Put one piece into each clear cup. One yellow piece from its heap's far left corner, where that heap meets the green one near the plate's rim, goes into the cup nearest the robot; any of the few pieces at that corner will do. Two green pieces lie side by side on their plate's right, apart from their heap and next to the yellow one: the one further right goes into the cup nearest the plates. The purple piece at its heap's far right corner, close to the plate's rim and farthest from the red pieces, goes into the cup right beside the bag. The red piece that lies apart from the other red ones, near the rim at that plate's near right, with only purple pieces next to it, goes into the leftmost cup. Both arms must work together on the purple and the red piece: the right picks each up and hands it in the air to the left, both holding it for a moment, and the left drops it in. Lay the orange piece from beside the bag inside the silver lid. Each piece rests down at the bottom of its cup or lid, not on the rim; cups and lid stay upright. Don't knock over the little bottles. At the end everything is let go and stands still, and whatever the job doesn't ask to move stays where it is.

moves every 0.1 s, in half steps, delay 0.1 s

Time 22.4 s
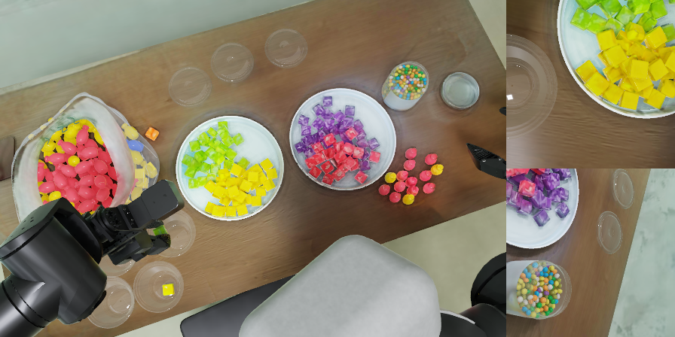C577 R603726323442557558572502570092e614708208 L460741273527595515549500413019e403655201

hold
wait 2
L509544510e504520512
L526628523e517560539
L535656509e522572543
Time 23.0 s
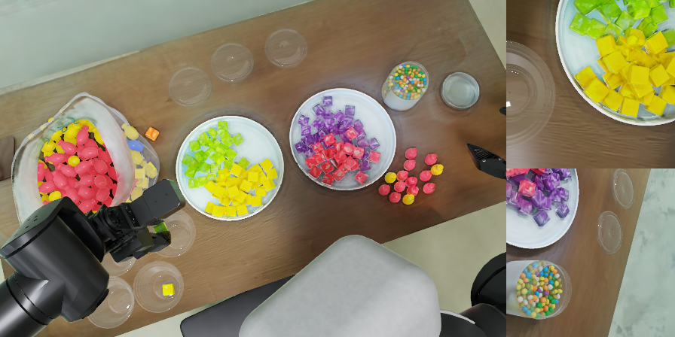C577 R603726323442557558572502570092e614708208 L460747276526595517549502413019e403657203

L525594486494500498500e514542520
L507526492
hold
hold
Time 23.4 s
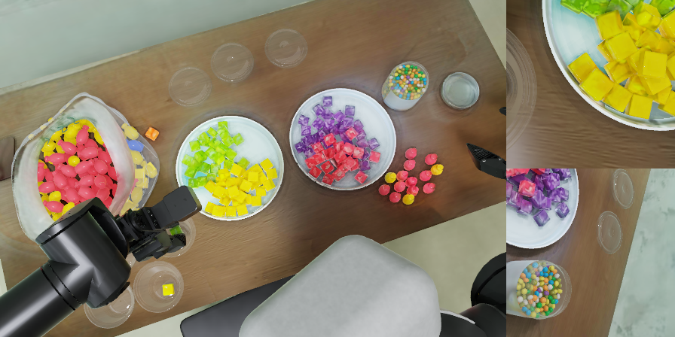C577 R603726323442557558572502570092e614708208 L464762276527595515549500413019e406665207

hold
L500502500500500500514
L500502500500500500506
hold
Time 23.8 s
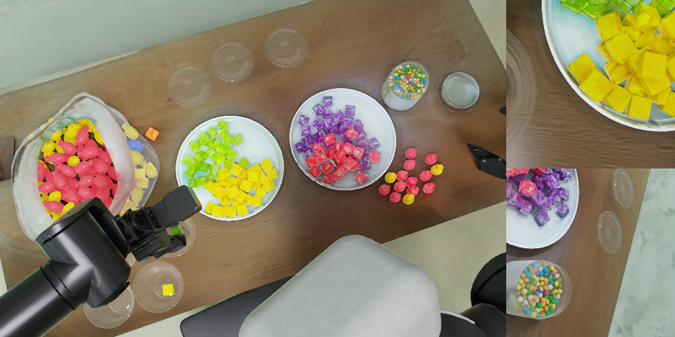C577 R603726323442557558572502570092e614708208 L464762276527595515549500413024e406665207

hold
hold
hold
R500500500500500500460 L496490499
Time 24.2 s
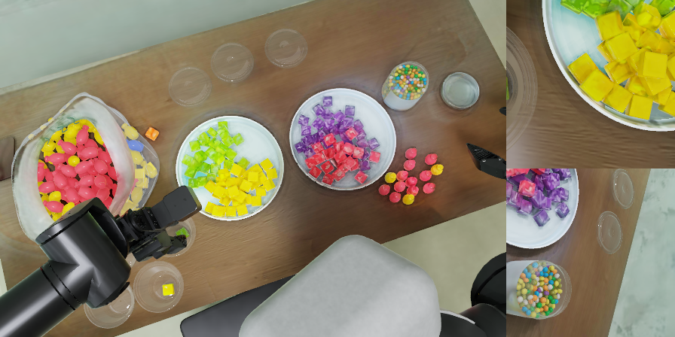C577 R603726323442557558572502570092e614708208 L464762276527595515549500413025e406665207

R500500500500500500460 L493480495
R500500500500500500460 L491474495
R500500500500500500460e521482489 L493474497
R500500500500500500471e527478485 L493476497
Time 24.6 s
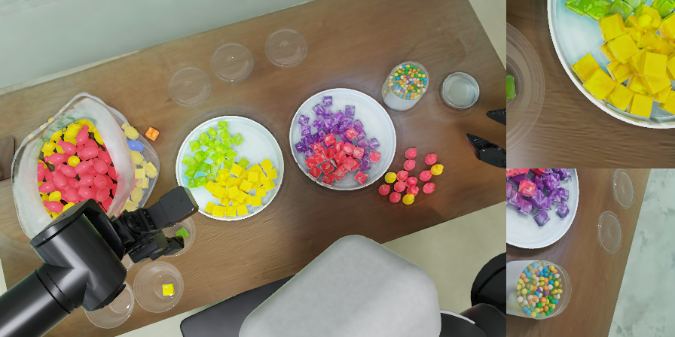C577 R603726323442557558572502570051e614708208 L463759275527595515549500413025e405663206

R501504496498500499481 L493480497
R500502500500500500492 L493482497
L494482498
Re526478488 L496484499
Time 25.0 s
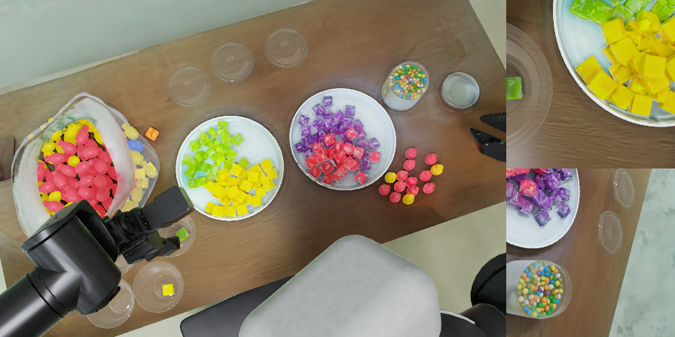C577 R604727323442557558572502570028e616706207 L461756274527595515549500413025e404661204

Re529474485 L496486499
R501502496 L495486496
L497488497
L496488499
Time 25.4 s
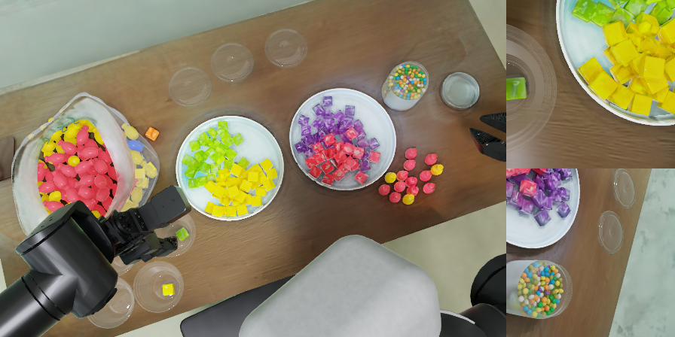C577 R604727323442557558572502570027e619703205 L461754274527595515549500413025e404660203

Re523478490 L498490499500500500510
Re526474488 L496490499500500500510
R501504496 L499490497500500500508
L498488499
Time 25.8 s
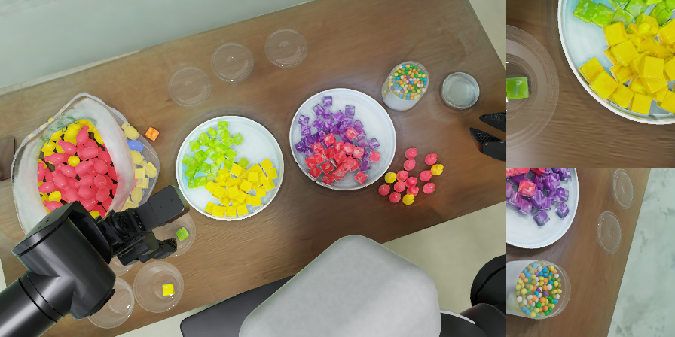C577 R603726323442557558572502570027e622701204 L460752273527595515549500413033e404659202

L498488499
Re521478491 L496490499
Re524476492 L496490499
R503504497 L498490499
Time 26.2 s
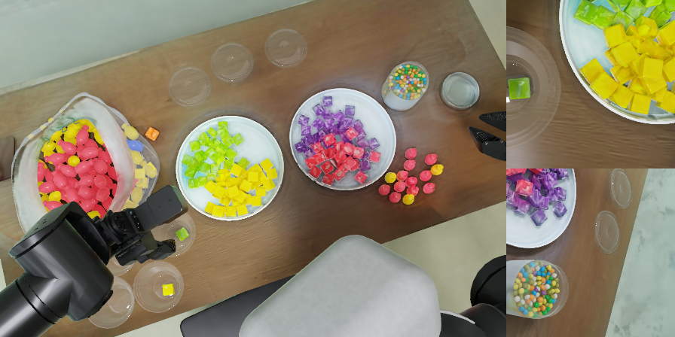C577 R603726323442557558572502570027e623699203 L460751273527595515549500413035e403659202

L498490499
L499490497
Re517484496 L499492497
Re515484495 L498496499
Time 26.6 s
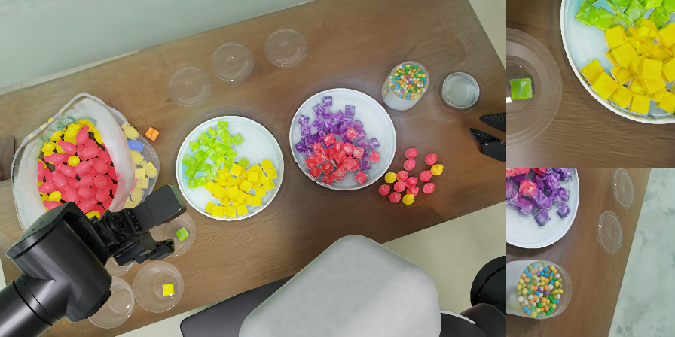C577 R603726323442557558572502570027e624698203 L459749273527595516549500413035e403658201

L500496500
L500496500
hold
hold
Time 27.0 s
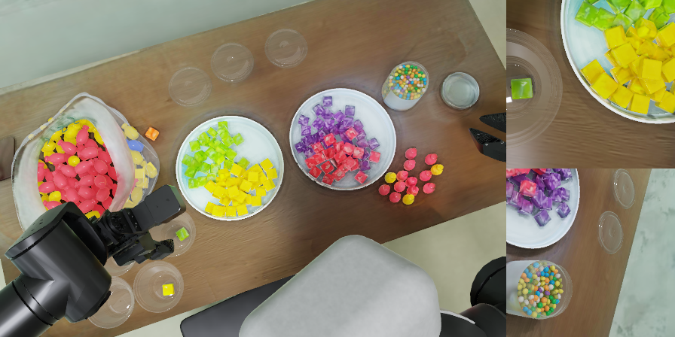C577 R604727323442557558572502570027e626697202 L459749273527595515549500413035e403658201

hold
hold
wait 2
R494500504e500502504
R482502514504494500500e499510515
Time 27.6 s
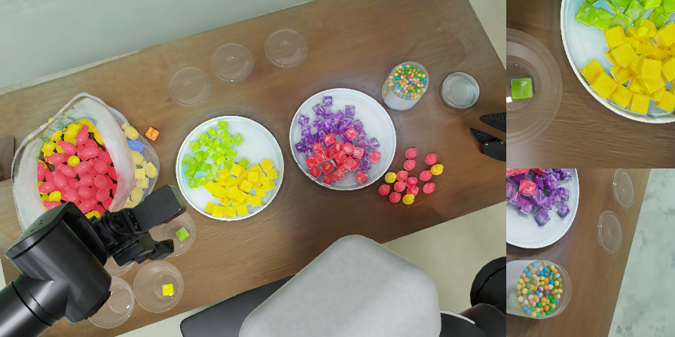C577 R603727323442557558572502570027e626697203 L459749273527595515549500413035e403658201

R461502528511486500500e496522528
R441506537513478499500e492530542
R420508547516472498500e489536556
R399506551521466495500e485540567
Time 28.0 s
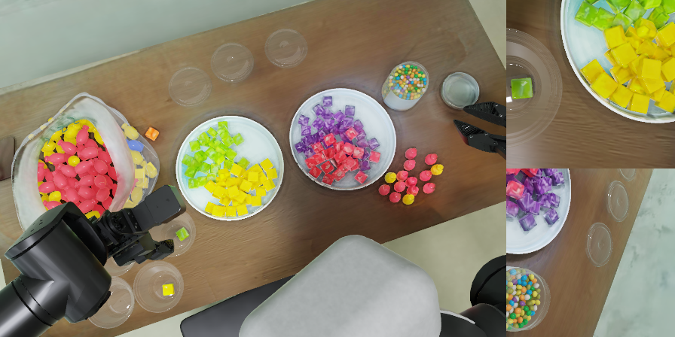C577 R595728329436554555563495578027e625701209 L459749273527595515549500413035e403658201

R380508550524458492500e481542576
R363512546527452487500e479540588
R350514539529448481500e476536596
R343516525530440477500e471530603
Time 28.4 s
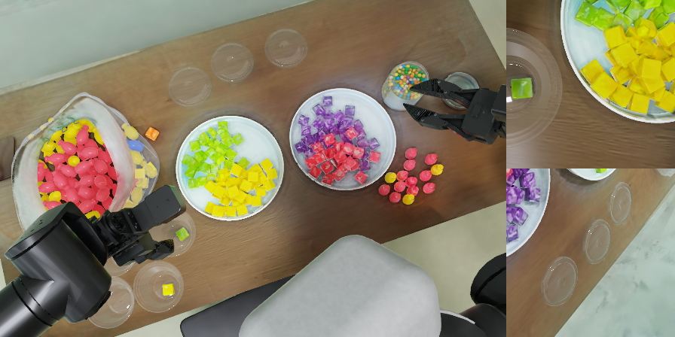C577 R570731338426552543534474590027e622708225 L459749273527595515549500413035e403658201

R343522513533436470500e470522606
R355532504533434463500e469512608
R370540493535432458500e469502608
R394550492536432452500e471494604
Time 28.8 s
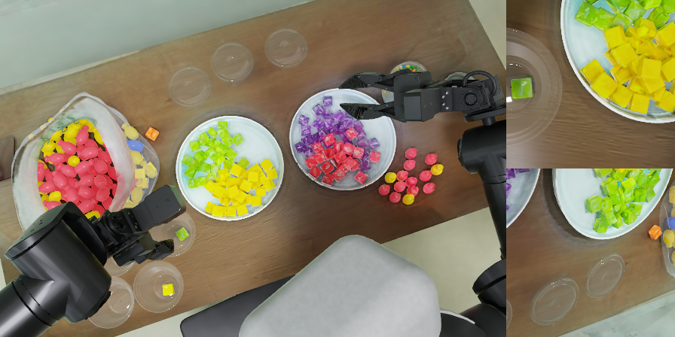C577 R540737339426563521482451585027e616712246 L459749273527595515549500413035e403658201

R423558490536434445500e472486601
R456560498537438441500e475478593
R485562507534442440500e476474585
R512556520532446439500e479470578
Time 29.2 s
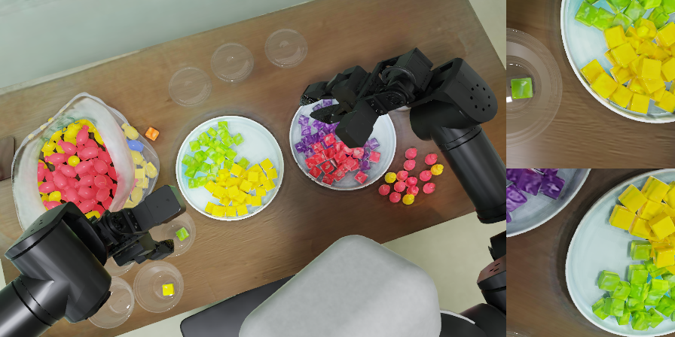C577 R528751338451586510427452549027e611709265 L459749273527595515549500413035e403658201

R532546529530452443500e482468568
R546536537527460446500e487468557
R551526539523468451500e488472547
R547512539519476460500e492476538
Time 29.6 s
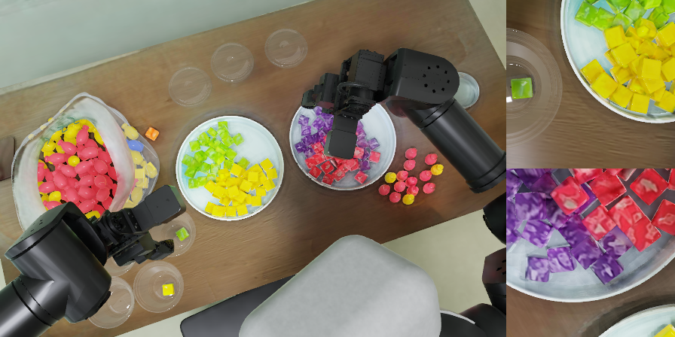C577 R536761343485597519402482513027e608703278 L459749273527595515549500413035e403658201

R537504531513482471500e494480528
R523500519508490484500e496488516
R506498511505498493500e498496506
R500498504
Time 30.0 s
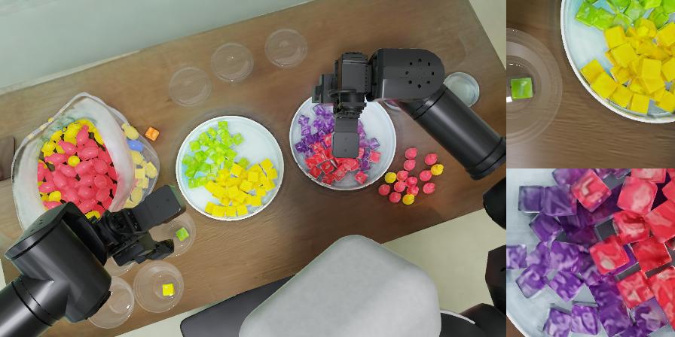C577 R543763348500597526400500502027e607700283 L459749273527595515549500413035e403658201

R499498502
hold
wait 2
R500510504500498500500
R501522509
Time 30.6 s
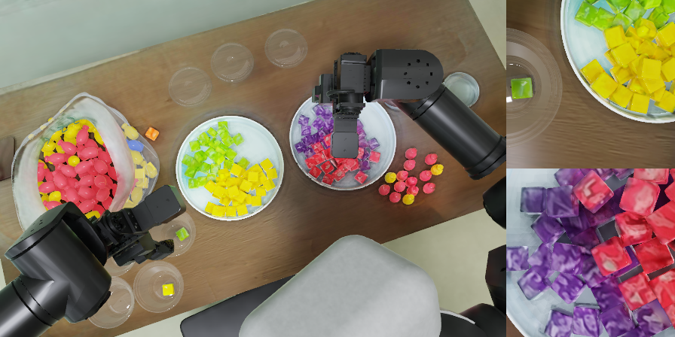C577 R543763348501596526400500501027e607700283 L459749273527595515549500413035e403658201

R503528510
R502526507500498500500
R502526507
R501526509e499494508
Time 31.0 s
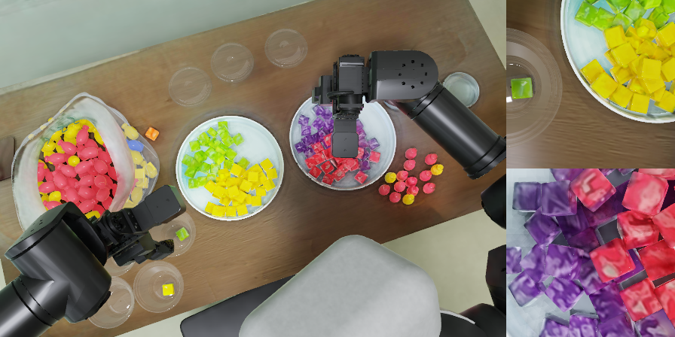C577 R543768350500596527400500500027e606700284 L459749273527595515549500413035e403658201

R499526508e497496507
R502520507
R501512503
R497508501
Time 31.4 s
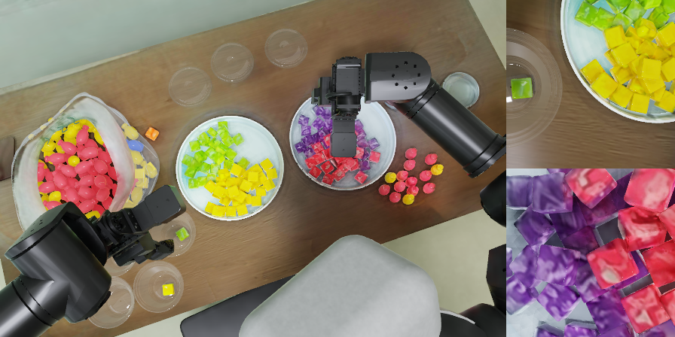C577 R543773351500596526400500500027e605700284 L459749273527595515549500413035e403658201

R499504502500498500487
R498500499499498502487
R499498502499500502490
R501498503500500500495
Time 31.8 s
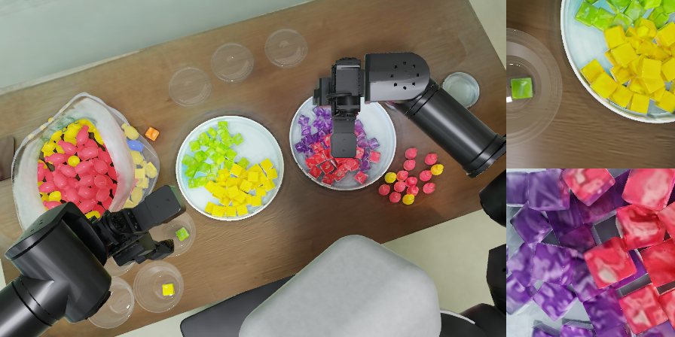C577 R543774351500597526400500499019e605700284 L459749273527595515549500413035e403658201

R499500502500500500495
hold
R501488498500500500506
R499476497
R500482500
R500482500
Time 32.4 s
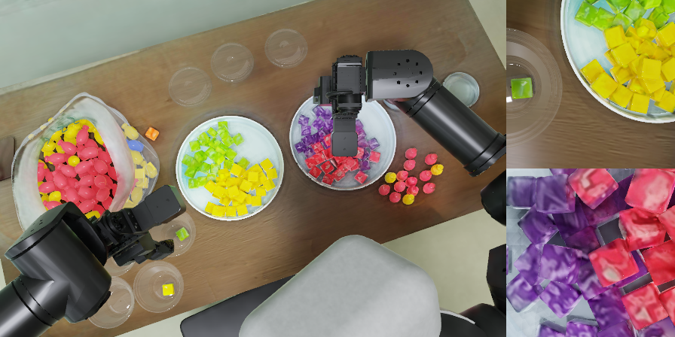C577 R543771351500597526400500499019e606699285 L459749273527595515549500413035e403658201

R500474500
R499468502
R501468503
R499468502
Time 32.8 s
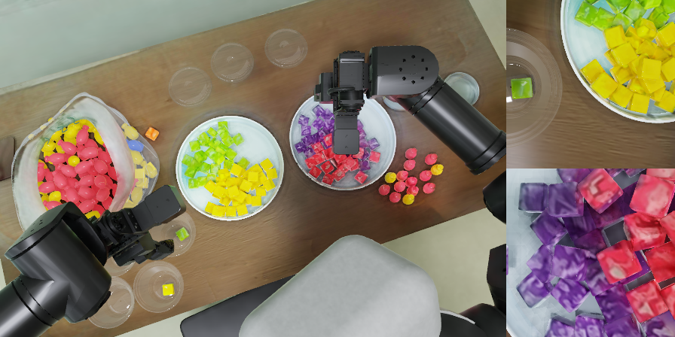C577 R543766351500597526400500499019e606699285 L459749273527595515549500413035e403658201

R499472502
R499484502
R501494503
hold
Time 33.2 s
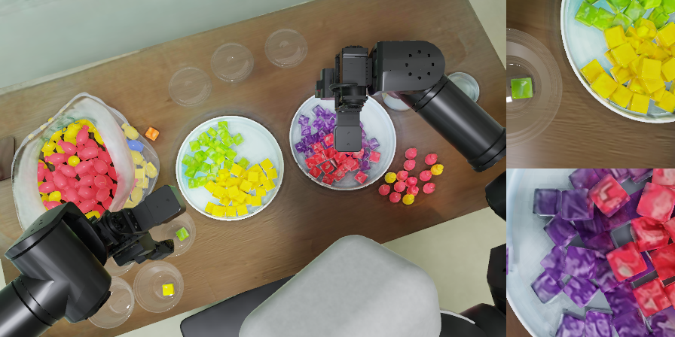C577 R543762351500597526400500499019e607698286 L459749273527595515549500413035e403658201

hold
R496498499499502502500e500500500
R487496495495506507500e498502499
R471492491492512516500e496504499
R456488485486518525500e495506496
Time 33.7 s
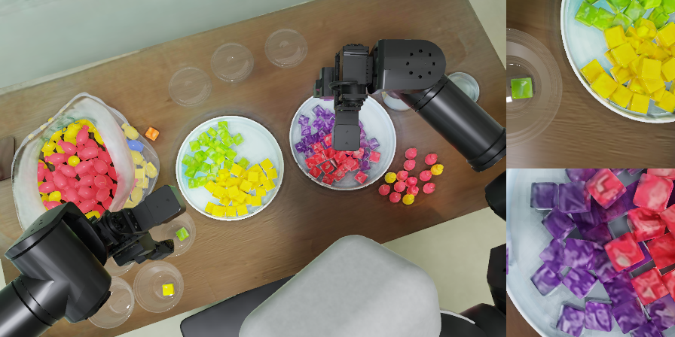C577 R541761350497597524400496503019e607698285 L459749273527595515549500413035e403658201

R446486479482522530500e496508494
R436480478476528534500e492510493
R429472477472532539500e490510492
R427464478466538543500e493512491
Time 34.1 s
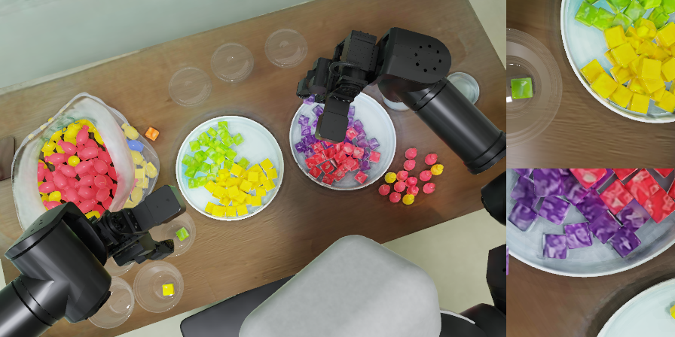C577 R529757346477597512406475523019e605700284 L459749273527595515549500413035e403658201

R429458479462540543500e492512488
R432452482458542544500e490514488
R438450483451542543500e490514488
R444448485446542541500e490514488
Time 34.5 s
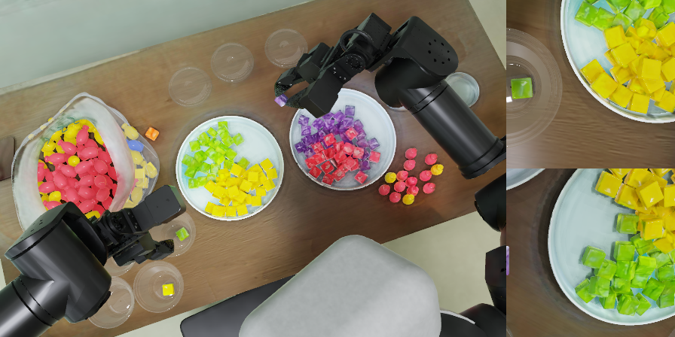C577 R514747342448585495430461559019e604702282 L459749273527595515549500413035e403658201

R450450485442542540500e489516485
R458452486439540537500e489516483
R466454483434538533500e489516483
R469454480432534532500e491514484
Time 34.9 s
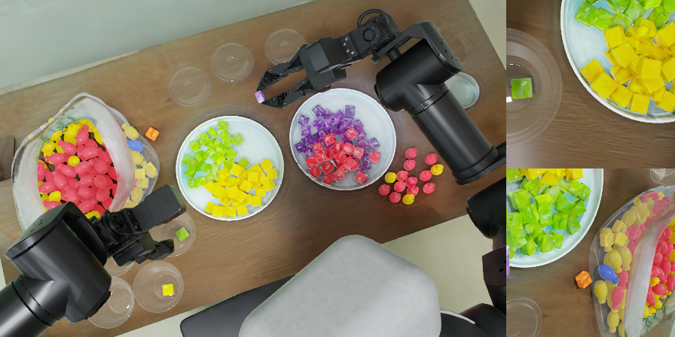C577 R504736339423561482463480591019e601705280 L459749273527595515549500413035e403658201

R474458473434528528500e491514484
R482462469433522524500e489514483
R484460464433516524500e489514485
R487462461436512521500e490512486
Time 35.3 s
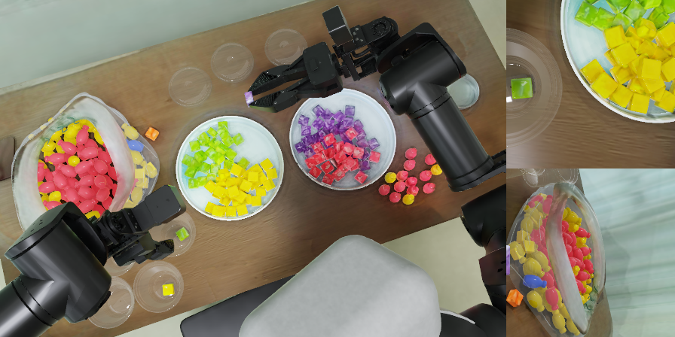C577 R499727333409533474481524595019e599708276 L459749273527595515549500413035e403658201

R490464460440506518500e490512486
R493462457445502515500e492510488
R496464460452500514500e492510486
R500466461459496512500e494508487
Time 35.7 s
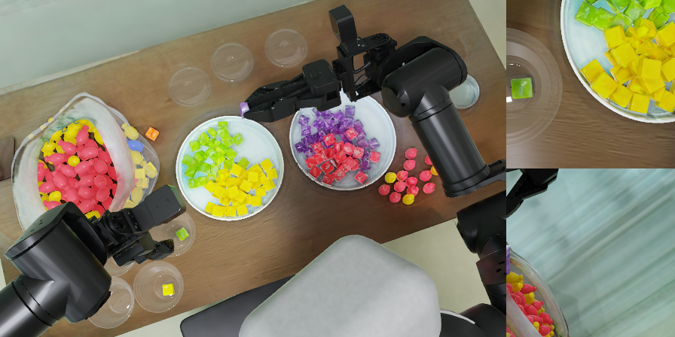C577 R497719324406508468479560578019e598710274 L459749273527595515549500413035e403658201

R501468464464496510500e495506490
R502474473471496508500e497506490
R503482480481496505500e497504492
R502490488489498502500e498502495
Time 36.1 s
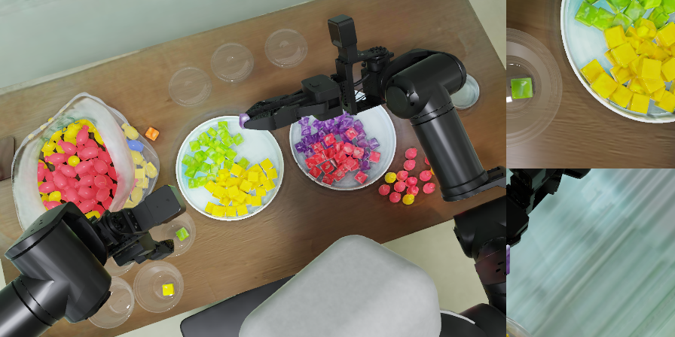C577 R497712317407494465472574561019e597711272 L459749273527595515549500413035e403658201

R502496494e500502496
hold
hold
hold
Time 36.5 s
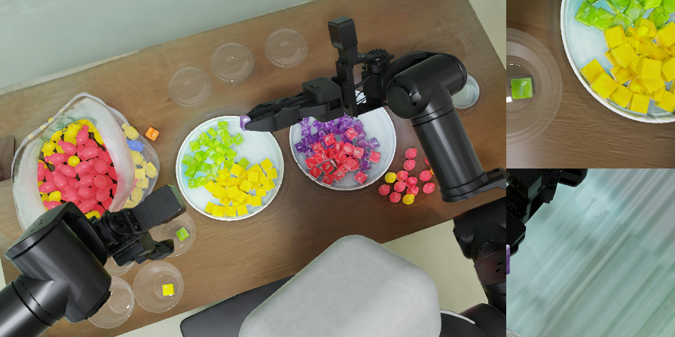C577 R497711316407492465471576558019e597711272 L459749273527595515549500413035e403658201

hold
L504498506501502498500e499500502
L514492525507504494500e500504504
L528484551512506490500e503508508
L544474570517510483500e505514515
L555460585523514479500e505518515
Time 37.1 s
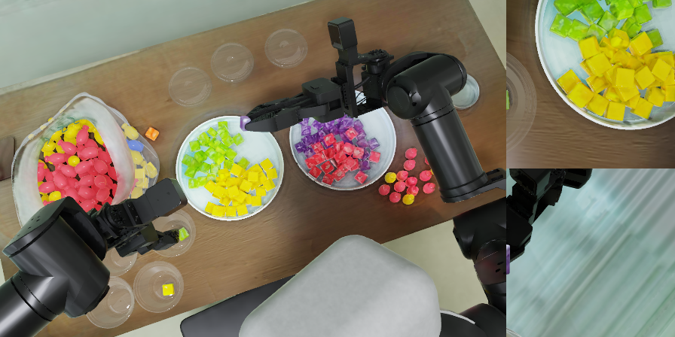C577 R497712316407492465471576558019e597711271 L464746280533592520546503411035e404659202

L557450591528518478500e507522515
L563440593530520477500e509526516
L563432588533524476500e511530517
L558426582535526477500e511532515
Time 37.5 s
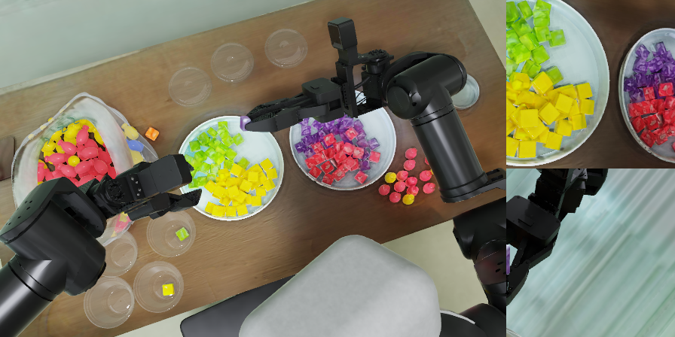C577 R497712316407492465471576558019e597711271 L476734299551580532534516407035e405663205

L551426569534526479500e513532516
L543428555534528483500e514534514
L534434541533528487500e515534512
L525444529530526490500e515534512
